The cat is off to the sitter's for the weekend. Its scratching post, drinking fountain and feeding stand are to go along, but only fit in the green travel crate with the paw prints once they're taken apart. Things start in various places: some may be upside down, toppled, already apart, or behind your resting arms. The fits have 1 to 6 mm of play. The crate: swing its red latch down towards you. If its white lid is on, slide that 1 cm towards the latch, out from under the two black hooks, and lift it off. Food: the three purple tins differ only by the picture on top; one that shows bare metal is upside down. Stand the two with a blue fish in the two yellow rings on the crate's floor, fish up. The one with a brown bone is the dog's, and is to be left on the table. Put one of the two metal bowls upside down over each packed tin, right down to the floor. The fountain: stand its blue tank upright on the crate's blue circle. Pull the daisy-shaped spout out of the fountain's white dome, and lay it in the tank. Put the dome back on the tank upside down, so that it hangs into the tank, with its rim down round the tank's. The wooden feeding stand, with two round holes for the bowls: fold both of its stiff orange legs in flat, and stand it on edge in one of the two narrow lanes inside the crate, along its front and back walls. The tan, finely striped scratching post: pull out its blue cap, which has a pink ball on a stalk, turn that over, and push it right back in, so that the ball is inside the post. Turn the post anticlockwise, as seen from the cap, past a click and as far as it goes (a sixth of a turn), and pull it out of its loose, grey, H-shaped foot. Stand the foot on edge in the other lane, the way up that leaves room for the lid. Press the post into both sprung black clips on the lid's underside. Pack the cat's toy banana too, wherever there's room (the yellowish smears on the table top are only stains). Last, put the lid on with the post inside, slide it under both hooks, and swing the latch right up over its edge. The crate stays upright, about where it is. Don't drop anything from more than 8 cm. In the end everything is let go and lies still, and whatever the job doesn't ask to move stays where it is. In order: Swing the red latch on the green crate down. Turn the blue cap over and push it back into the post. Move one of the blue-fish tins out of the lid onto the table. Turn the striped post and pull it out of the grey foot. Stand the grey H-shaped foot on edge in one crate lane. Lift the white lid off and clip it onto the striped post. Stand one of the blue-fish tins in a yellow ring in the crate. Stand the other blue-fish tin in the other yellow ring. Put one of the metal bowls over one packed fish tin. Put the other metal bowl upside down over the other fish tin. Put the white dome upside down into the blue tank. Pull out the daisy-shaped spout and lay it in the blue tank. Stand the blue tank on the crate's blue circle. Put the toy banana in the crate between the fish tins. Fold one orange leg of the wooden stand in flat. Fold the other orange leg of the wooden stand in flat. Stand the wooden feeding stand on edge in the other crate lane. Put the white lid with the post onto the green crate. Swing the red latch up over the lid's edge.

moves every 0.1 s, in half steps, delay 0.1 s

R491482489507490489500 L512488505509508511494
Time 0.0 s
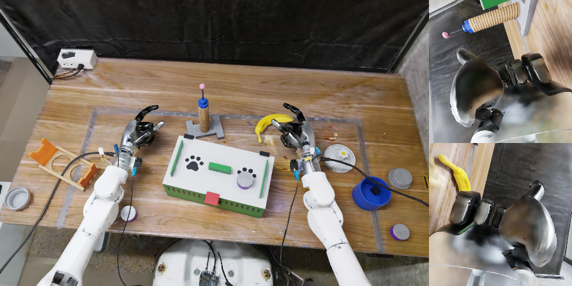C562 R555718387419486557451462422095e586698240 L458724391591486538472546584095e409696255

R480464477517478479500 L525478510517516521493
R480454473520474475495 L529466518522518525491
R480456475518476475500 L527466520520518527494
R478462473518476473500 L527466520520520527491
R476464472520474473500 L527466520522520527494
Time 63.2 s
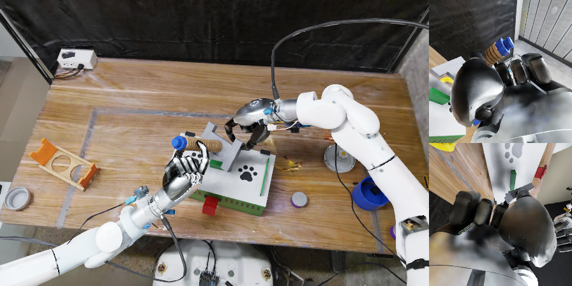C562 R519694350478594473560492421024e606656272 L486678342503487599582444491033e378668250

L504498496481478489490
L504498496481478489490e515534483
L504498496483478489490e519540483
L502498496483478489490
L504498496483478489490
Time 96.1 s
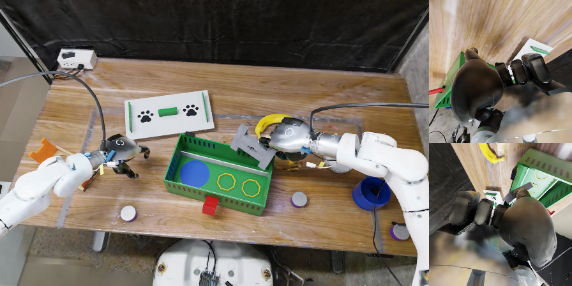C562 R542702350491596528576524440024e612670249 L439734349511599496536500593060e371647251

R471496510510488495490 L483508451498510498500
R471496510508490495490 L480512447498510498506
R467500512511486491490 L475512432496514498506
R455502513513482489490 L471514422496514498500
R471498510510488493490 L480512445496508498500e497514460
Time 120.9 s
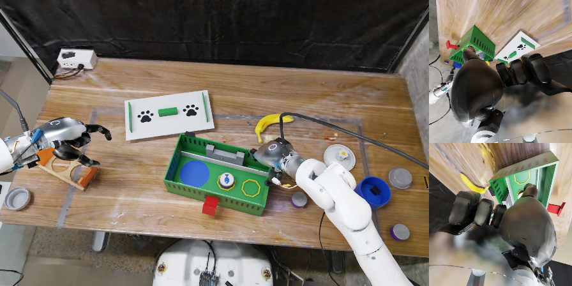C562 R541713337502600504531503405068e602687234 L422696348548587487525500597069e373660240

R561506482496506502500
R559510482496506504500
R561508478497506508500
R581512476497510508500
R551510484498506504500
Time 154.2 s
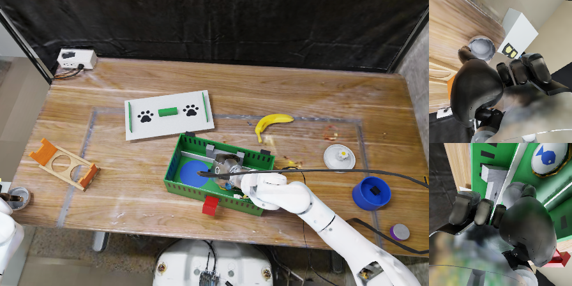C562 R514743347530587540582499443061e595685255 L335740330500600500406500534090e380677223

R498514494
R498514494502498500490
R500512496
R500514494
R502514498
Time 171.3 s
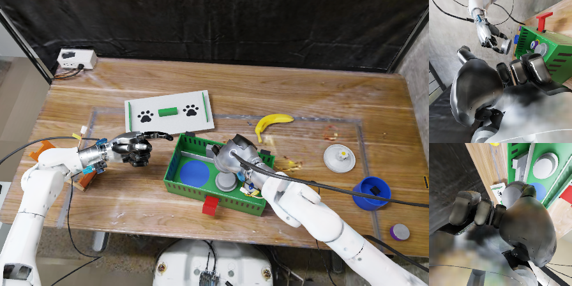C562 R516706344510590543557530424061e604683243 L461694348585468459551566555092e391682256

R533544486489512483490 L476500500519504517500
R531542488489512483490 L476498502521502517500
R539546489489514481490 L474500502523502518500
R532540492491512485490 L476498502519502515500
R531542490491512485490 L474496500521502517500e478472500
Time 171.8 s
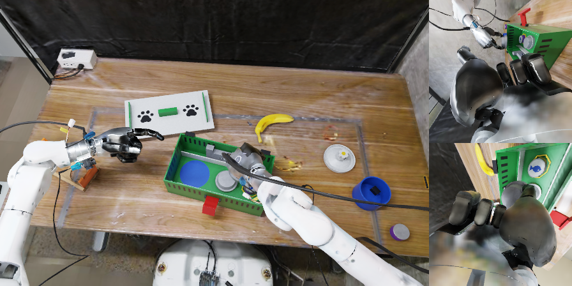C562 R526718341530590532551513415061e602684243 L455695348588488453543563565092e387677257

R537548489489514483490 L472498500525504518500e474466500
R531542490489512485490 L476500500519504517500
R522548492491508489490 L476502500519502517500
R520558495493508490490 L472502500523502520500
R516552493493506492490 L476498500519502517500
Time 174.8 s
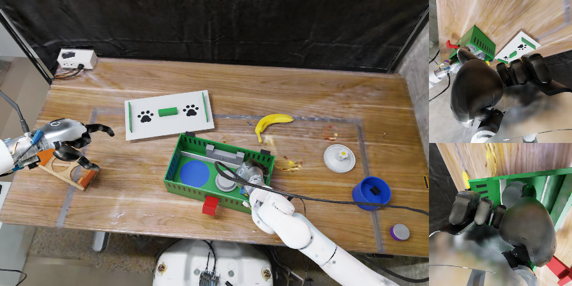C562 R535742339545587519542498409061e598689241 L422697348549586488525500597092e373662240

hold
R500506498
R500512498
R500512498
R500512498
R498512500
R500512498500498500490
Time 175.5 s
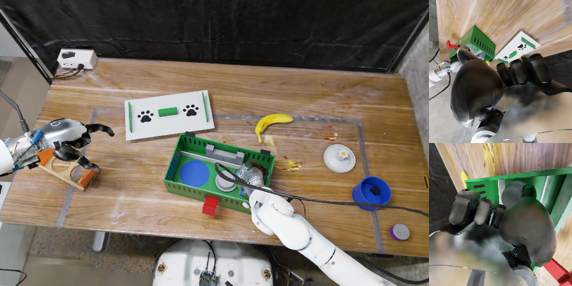C562 R535745339545587520542499409061e598690240 L422697348549586488525500597092e373662239

R500514498
R502514498
R504514498
R502514500
R502514500
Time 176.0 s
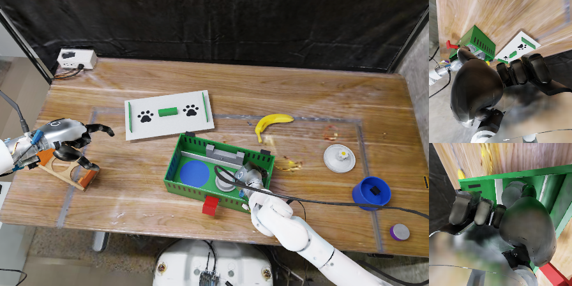C562 R535748339545587520543499410061e597690239 L422697348549586488525500597092e373662239

R500512498
R500512498
R500514500
R500512500
R500506498
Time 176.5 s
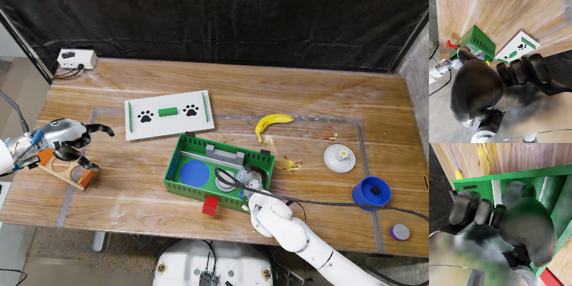C562 R535751339545587520543499410061e597691239 L422697348549586488525500597092e373662239

hold
hold
hold
R500500500500500500518
R500500500500500500518
R500500500500500500515
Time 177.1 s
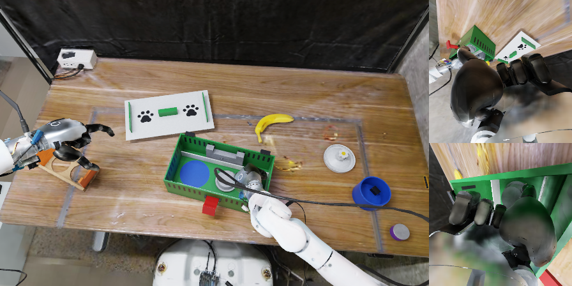C562 R535751338545587520543499410070e597691239 L422697348549586488525500597092e373662239

hold
hold
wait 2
R500462500
R500422500
R501392508
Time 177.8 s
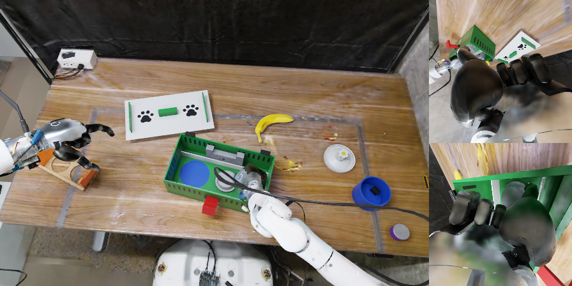C562 R534745337545587519543497410071e597690240 L422697348549586488525500597092e373662239

R503384512
R507382512
R509380511504502500500
R531402520506512500496
R548424527506518500500
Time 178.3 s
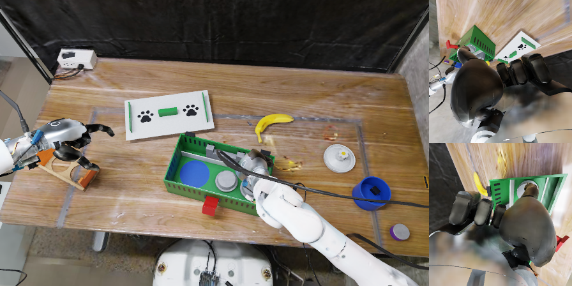C562 R537720338546587518540498408071e600685246 L422697348549586488525500597092e373662239

R564458528502524500500e523468518
R570478527502526500500e527466512
R578492527500524496500
R576498523500524498500
R576496527500528500500
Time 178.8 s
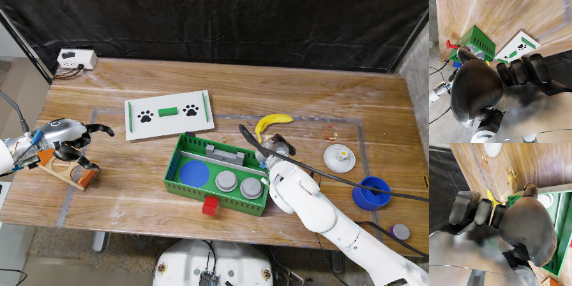C562 R553714344548587509520499402070e604680249 L422697348549586488525500597092e373662239

R576498525500528498500
R549500517500516498500e515478507
R547496517502516500495e519474509
R564496522500522498495
R576498525500526498500
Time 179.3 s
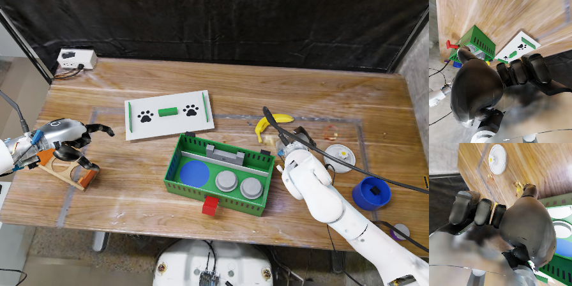C562 R567714349549587500501499400065e606677250 L422697348549586488525500597092e373662239

R549498517500516500500
R549496517500518500500
R562496522500524500500e509478515
R574494527502526500500e511474519
R549494519502516498500
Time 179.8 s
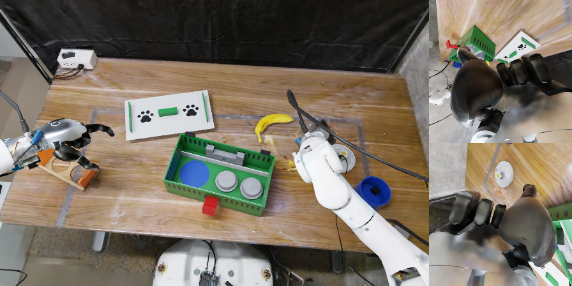C562 R582714354548587490482499402065e607674253 L422697348549586488525500597092e373662239

R549496517500516498500
R560500520498522498500
R574498525500526500500
R545496517502516500500e507478518
R545496517502518500495e507474520
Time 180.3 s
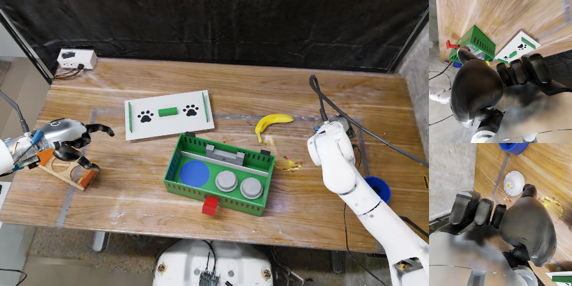C562 R595715358546587483466499406065e607671256 L422697348549586488525500597092e373662239

R560496522500522498495
R576494527500526498500
R545494519500516500500
R541508515500516500500
R551524519500520500500
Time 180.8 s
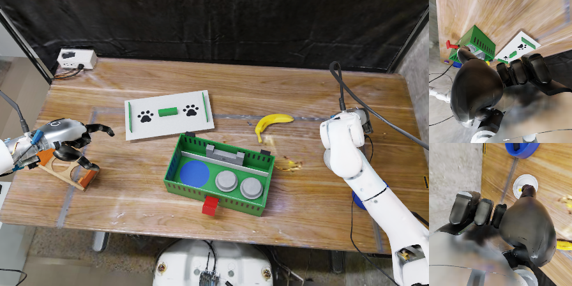C562 R609715362544587475451500413059e607668261 L422697348549586488525500597092e373662239

R545524515500518500500e493488521
R521540511500508500500e497494512
R511556507500502500500
R510566499
R502546496
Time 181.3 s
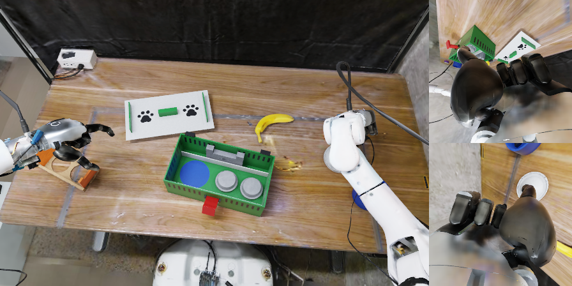C562 R616726365541587472444500417059e605669263 L422697348549586488525500597092e373662239

R498538496
R498536500
R498540496
R498536496
R498528498e496498506
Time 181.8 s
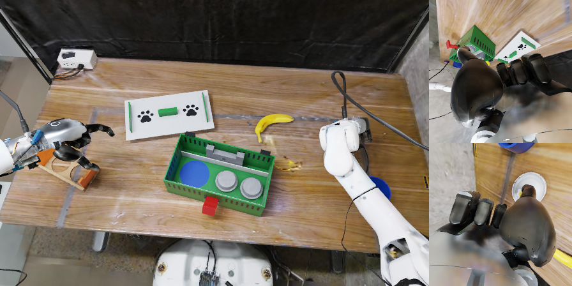C562 R616734365541587472444500417059e603672263 L422697348549586488525500597092e373662239

R500522498e498496506
R502514500
R504512502
R502514500
R498516500
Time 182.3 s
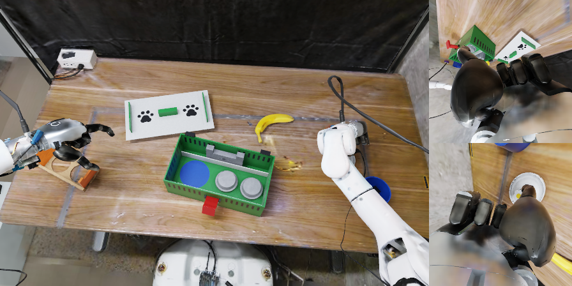C562 R616738365541587472444500417059e602672263 L422697348549586488525500597092e373662239

R498512498
R498508498
hold
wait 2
R500520500
R500534500500502500500
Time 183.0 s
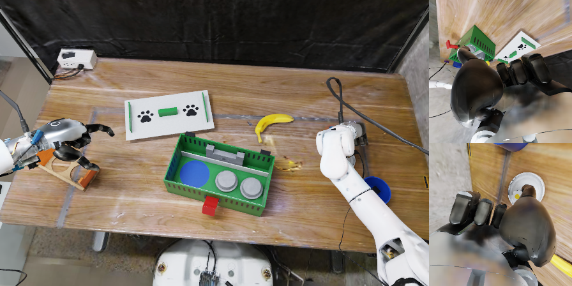C562 R616740365541587472444500417059e601673263 L422697348549586488525500597092e373662239

R498540496
R496524498
R498518500
R500516502
R500518498
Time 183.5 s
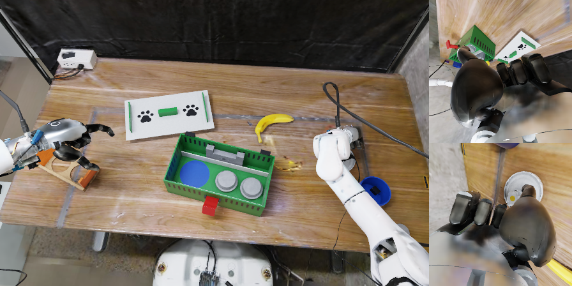C562 R616747365541587472443500418059e599676264 L422697348549586488525500597092e373662239

R500518498
R500518500
R498518500
R498516498
R498510498
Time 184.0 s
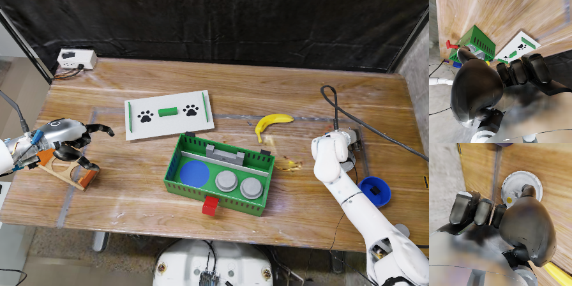C562 R615751365541587472443500418059e598677264 L422697348549586488525500597092e373662239

R500504498
R500502500500500498460
R500500500500500498460
R498500500500500500470
R498500500500500500473
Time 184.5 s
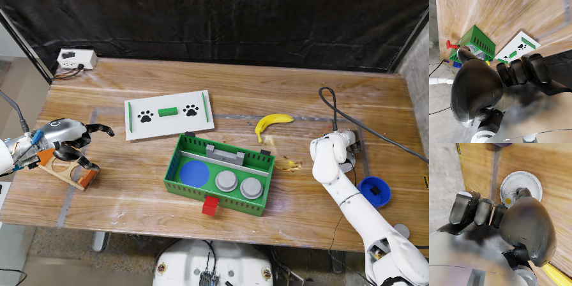C562 R616751365542586471443500418031e598677264 L422697348549586488525500597092e373662240

R500500500500500500473
R500500500500500500473
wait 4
R494470498502498502490 L530498504495500488492
R486442497504496504490 L559498508490502477492
R494442502506496502490 L555502506491502479500
R480452497515492507490 L555502508491500479492
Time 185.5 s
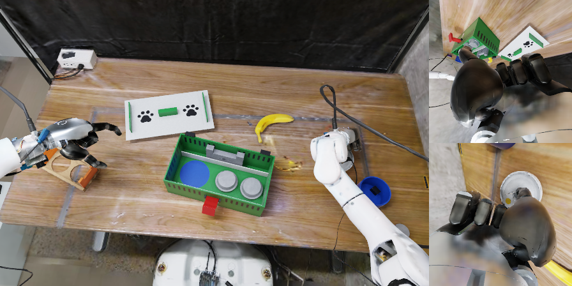C562 R613744365540588474445501416031e601676261 L430696348558580483526501596087e375665242

R455460487519486513490 L563498510488500473491
R461472485517486511490 L555500506490502477500
R463474483517486511490 L555500508490502477493
R455468481519482513490 L565498512488500473492
R461472485517486509490 L555502508491500479500
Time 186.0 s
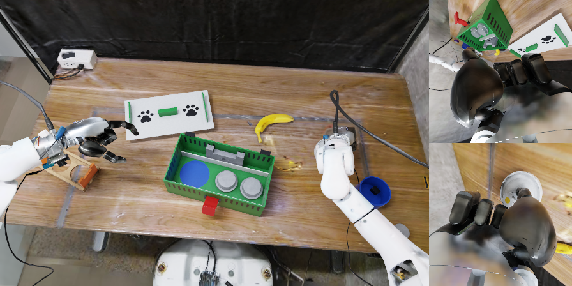C562 R600735363532595494456509411031e608674250 L444695350574564477527504596069e379672246

R463474483517486509490 L557502506491500479492
R451470481519482515490 L565496510490500473492
R463472483515486511490 L557500506490502477500
R465474482517488509490 L557500508490502477492
R453470483521484513490 L563498512488500473491
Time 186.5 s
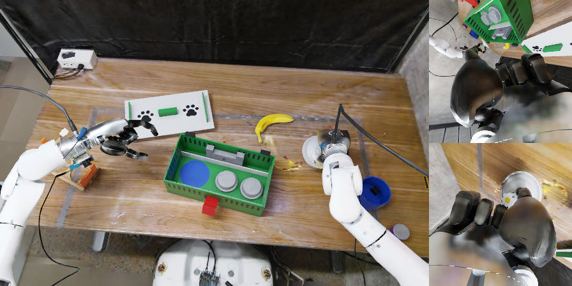C562 R589729360521597512466519408031e614672239 L457695352584546472529506596055e386680249

R459474483515484511490 L557502508490500477500
R463476481515486509490 L556502504490500477495
R453468483521484513490 L565498506490500473494
R457476483517486511490 L556502502491502479500
R461480481515486509490 L558502502488502477496
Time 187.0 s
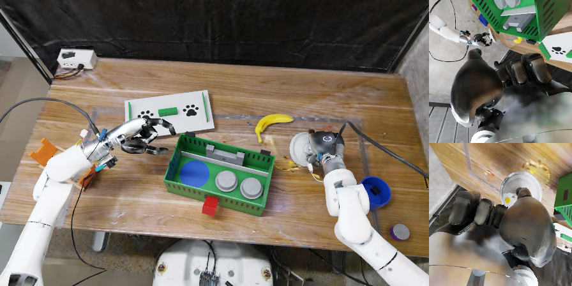C562 R576721357507595530476531408031e617669228 L472695353591525468531507595044e395688252

R451472481519482513490 L564498504488500473495
R459474485515486511490 L558502500490500477500
R461480483515486511490 L558504496490502477500
R449470483519482513490 L564500498488500473500
R459476485515486511490 L558502496491502479500
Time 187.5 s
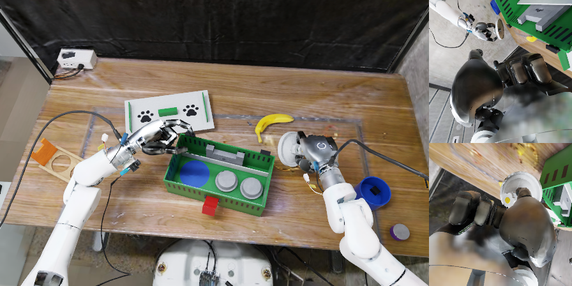C562 R564713354491589545486543411031e617668220 L486694353594502467533509594039e406694253

R461478485515488511490e492514466 L558504494490502477494
R449470485521484515490e490518467 L564502498488500473494
R459474487517486511490 L560504494490502477500
R467480488513488509490 L559498488493502486500
R459472491517486513490 L563490486495500490500
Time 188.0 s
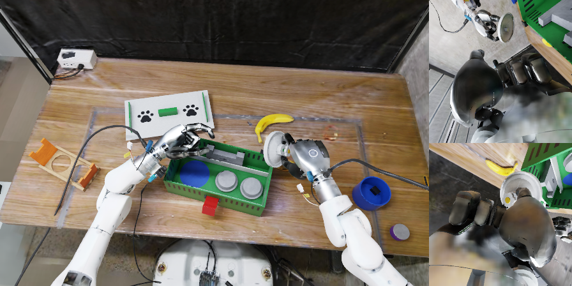C562 R552707351476581554492554416031e616670214 L500694352593482467535509593032e417700253

R457472489517486513490 L567488479497500492500
R457474489519486513490 L541498483498502494500
R447468488521484515490 L514502493e498500500
R457478489515486511490 L500504500e490496503
R459476493515486511490 L500504500
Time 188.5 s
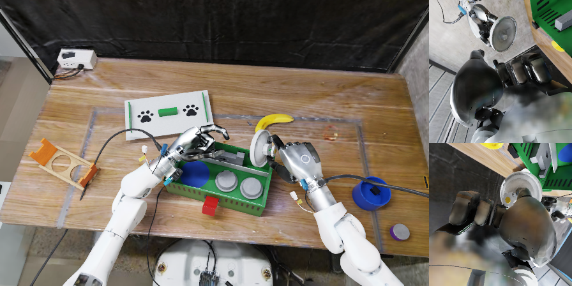C562 R539699347459567562496566425031e614673213 L508693349592478467536509593032e421701252

R457470493519486511490
R457472493517488511490
R476484498511494507490
R482486499508494505490
R480484497508492505490
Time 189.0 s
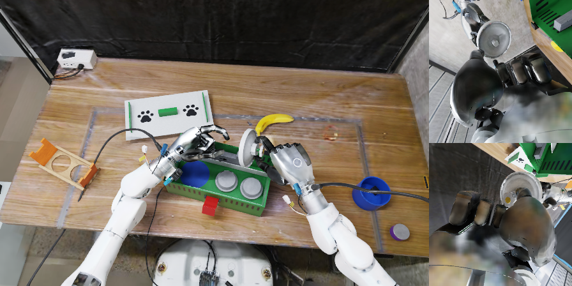C562 R531694345448556564497574433031e612677214 L508693349592478467536509593032e420701252

R478484498508492505490
R482486499508494505490
R486488499506496504490
R488490499506496504490
R488490497506496504490
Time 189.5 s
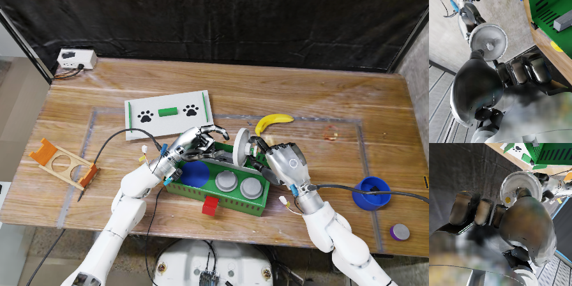C562 R527692345443551565497577437031e611679216 L508693349592478467536509593032e420701252

R488492499506496502490
R488492499504496502490
R494494500
R498496500
R500496502
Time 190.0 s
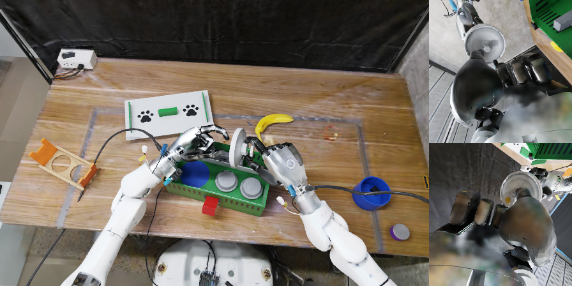C562 R525691344440548564498579439031e610680217 L508693349592478467536509593032e420701252

R500496500
L516498495498498502500
L528496492
L531496486
L521498489
L519498491
